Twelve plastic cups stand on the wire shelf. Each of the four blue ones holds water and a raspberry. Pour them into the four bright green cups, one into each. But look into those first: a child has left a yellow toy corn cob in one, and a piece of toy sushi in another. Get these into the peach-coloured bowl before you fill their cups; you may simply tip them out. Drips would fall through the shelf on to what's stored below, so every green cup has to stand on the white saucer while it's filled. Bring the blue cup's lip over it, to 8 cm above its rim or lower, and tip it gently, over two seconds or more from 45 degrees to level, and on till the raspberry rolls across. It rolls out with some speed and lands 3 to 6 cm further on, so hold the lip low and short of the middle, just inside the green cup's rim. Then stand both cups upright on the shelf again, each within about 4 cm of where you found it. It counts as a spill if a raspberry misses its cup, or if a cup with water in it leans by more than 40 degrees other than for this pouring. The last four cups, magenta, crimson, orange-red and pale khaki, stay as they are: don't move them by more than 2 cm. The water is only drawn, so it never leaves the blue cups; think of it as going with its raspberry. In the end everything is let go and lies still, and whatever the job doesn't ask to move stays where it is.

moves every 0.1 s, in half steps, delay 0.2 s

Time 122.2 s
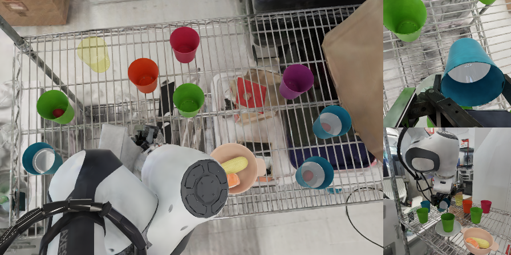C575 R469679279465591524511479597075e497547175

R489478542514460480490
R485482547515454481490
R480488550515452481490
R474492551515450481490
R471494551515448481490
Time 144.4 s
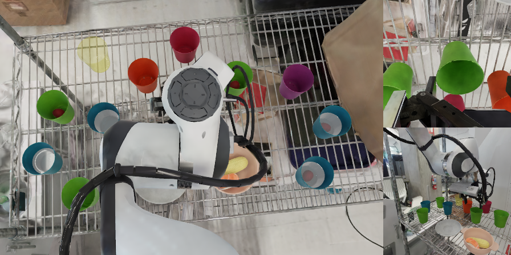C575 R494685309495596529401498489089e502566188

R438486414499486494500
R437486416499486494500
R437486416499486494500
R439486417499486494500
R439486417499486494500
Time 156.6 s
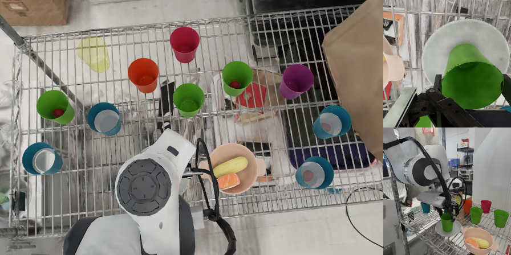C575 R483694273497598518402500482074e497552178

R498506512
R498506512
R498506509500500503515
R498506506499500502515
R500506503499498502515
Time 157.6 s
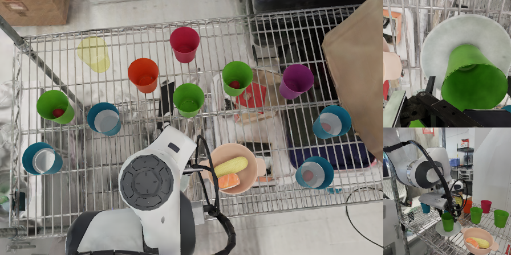C575 R482695275496598519402499482089e498553180

R501494498
R501494496
R501496496
R501468496500502500500
R504438495
R528430494500508500500
R553430486498514499500
R580450477497516497500
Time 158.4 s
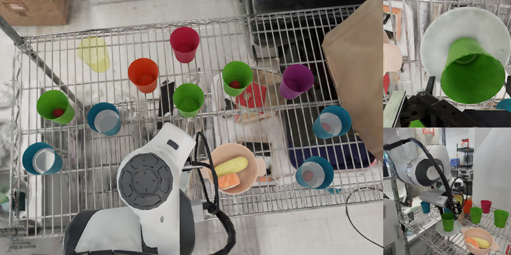C575 R482690278495598521402499482089e499552178

R595468472497518497500
R599484470497520497500
R598492471497518497500
R595494474500518497500
R594492479501516498500
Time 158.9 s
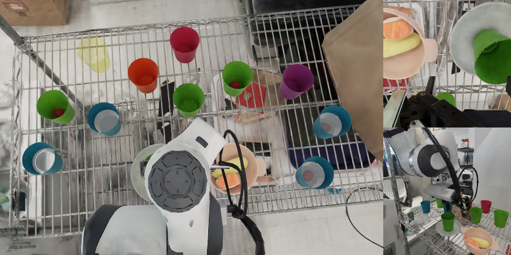C575 R496684277497597522400499491089e503547175

R592492482501516498500
R594494483503516500500
R594494483503516500500
R594494483504516498500
R592496485503516497500
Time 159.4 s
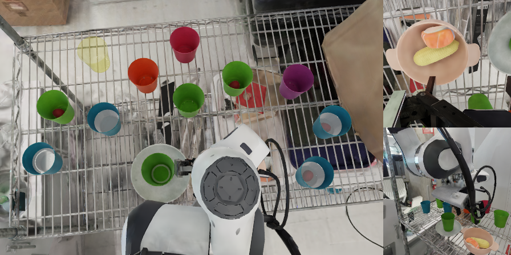C575 R515684276500597524400500503089e509546175

R592494485503516497500
R589496485501516498500
R590496488503516500500
R591496489504516498500
R591498489504514498500
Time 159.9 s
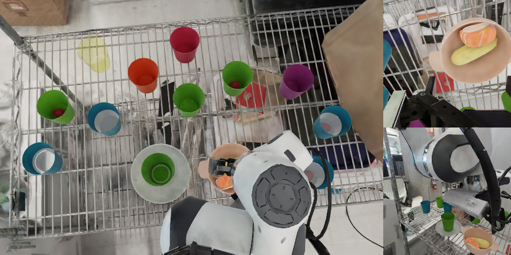C575 R532683275503597525401500514089e514546174

R591500489503514497500
R590502491501514498500
R592502495503516500500
R592504500504516498500
R566504504503512497500
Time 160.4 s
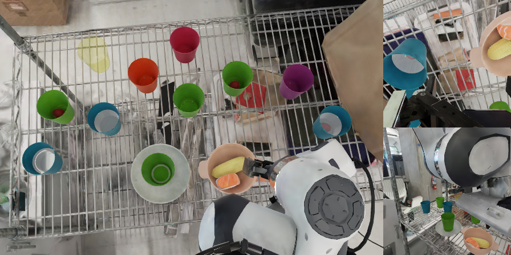C575 R549683273506596527403500523089e520546174

R559508507501510498500
R553510507501508498500
R555512508501508498500
R545512508501506498500
R539512509501506498500
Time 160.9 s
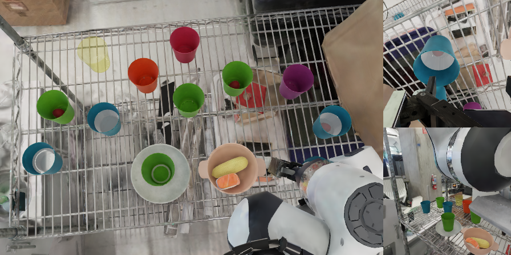C575 R561682273509596528405500530089e524546174

R534510509
R531510510501504498500
R531510510
R529510508501504498500
R526512509
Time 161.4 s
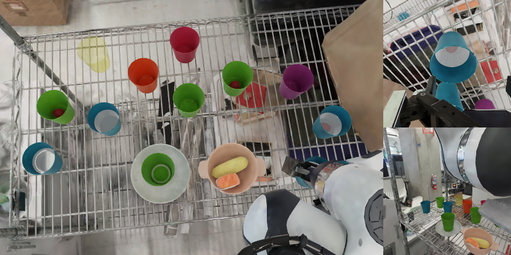C575 R566682273509595528406500533089e526547174

R526512509501504498500
R524512509
R518510509
R512510510
R508510509
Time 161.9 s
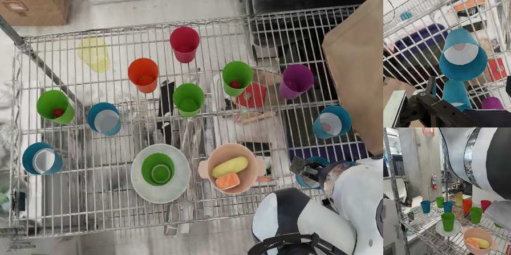C575 R570682273510595529406500535089e527548174

R507510508
R507510508
R507510508
R506508505
R505504504
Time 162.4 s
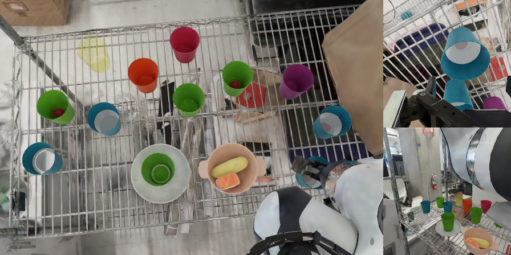C575 R571682273510595529406500535089e528548174

hold
hold
hold
R500498497
R498498496
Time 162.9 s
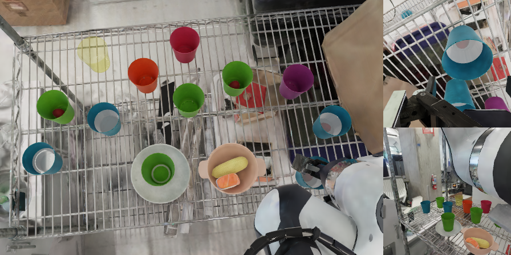C575 R572683274511595529406500535089e528550176

R497498497
R497498497
R497498497
R497498497
R497498497
R497522497
R497546497
R497568497
R497586500
R496574505
R497554510
R500530516
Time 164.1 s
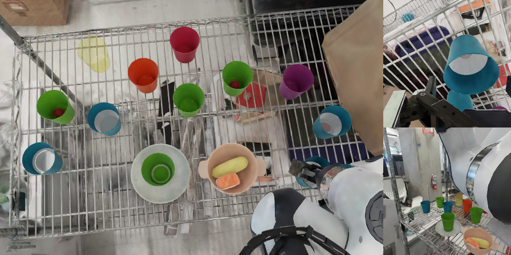C575 R571693272512595528406501535089e529553178

R502512517
R500502516
R500502513
R500502510
R499504507
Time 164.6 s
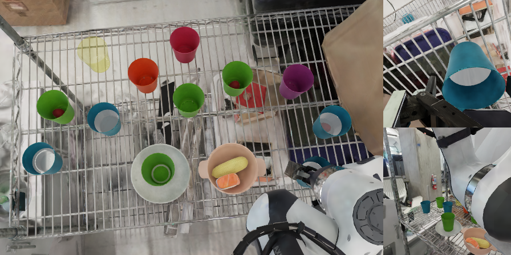C575 R571696273512595528406502535089e529557181

R501504506500502503460
R500504503500502500460
R499502502500502500460
R497502500500500500460
R497496497500500500460
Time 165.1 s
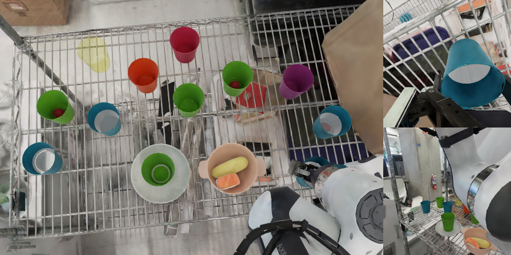C575 R572696274511595529406500535075e530557181

R497496497500500500460
R497496497
R497496497
R497496497
R497496497
R497470497
R497446497
R486406499499512502490
R473372496496524505490
R442360489494536508490
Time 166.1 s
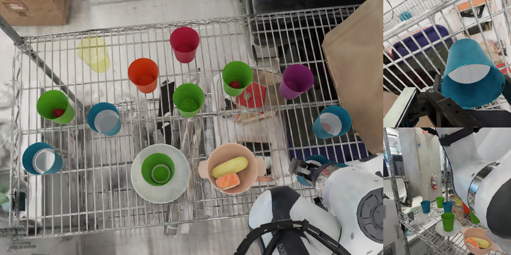C575 R572692275511595530407500536075e528555179

R416360483494542511490
R398390477495542509490
R395420471494540508490
R407446468492536507490
R414466469492534504490
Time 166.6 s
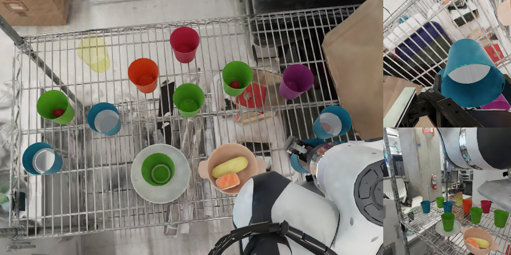C575 R559671279513595528416495554075e517545173

R419474473492534504490
R422476475493534502490
R418480477493534502490
R415480480495534503490
R418482480495532503490
